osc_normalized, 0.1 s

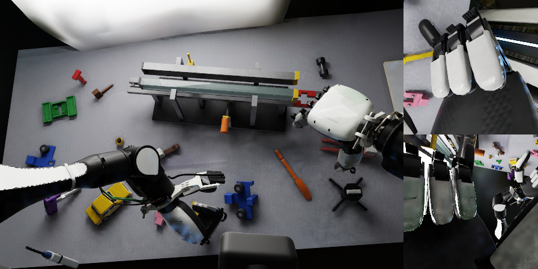R 340 -130 155, -45 51 -74, -74 -67 -1, 94, tips 42 134 71, 46 12 80, 23 76 8, 36 74 -7, 49 74 -22. L 220 86 57, 36 -20 -91, -91 -27 -30, 36, tips 27 -109 64, 26 -47 68, 13 -81 3, 28 -79 -10, 44 -78 -23. Camera 142 22 852, 28 12 -95, 7 -99 -11

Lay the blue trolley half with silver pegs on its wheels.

[0.000, 0.000, 0.000, 0.000, 0.000, 0.000, -1.00, 0.000, 0.000, 0.000, 0.000, 0.000, 0.000, 0.000, 0.000, 0.000, 0.000, 0.000, 0.000, 0.000, 0.000, 0.000, -0.002, -0.008, -0.008, 0.012, -0.022, -0.033, 0.31, 0.000, 0.000, 0.000, 0.000, 0.000, 0.000, 0.000, 0.000, 0.000, 0.000, 0.000, 0.000, 0.000, 0.000, 0.000]
